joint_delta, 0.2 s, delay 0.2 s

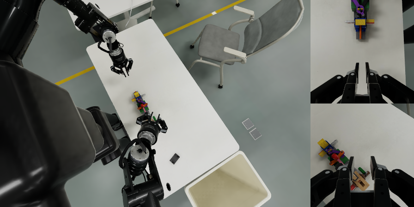R joints 64 -43 -5 121 94 -17 38, 317 -69 255, 45 46 -77, 70 -72 -3, 31. L joints -89 39 47 -87 -49 0 29, 283 253 149, -2 -31 -95, -100 2 2, 16. Camera 280 -142 846, 11 21 -97, 89 -46 0

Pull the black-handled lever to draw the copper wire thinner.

R594596463494601380568501 L454545543497508459529501
